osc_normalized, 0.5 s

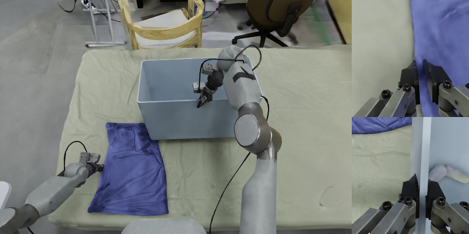R 654 -116 366, -11 33 -94, 99 7 -9, 8. L 468 412 29, 36 -7 -93, -15 -99 1, 9. Camera 66 -30 1352, 47 2 -88, 0 -100 -2

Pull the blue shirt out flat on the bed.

[-0.115, -0.005, -0.028, 0.003, 0.002, 0.000, 1.00, 0.033, 0.360, -0.003, 0.010, 0.000, 0.008, 1.00]
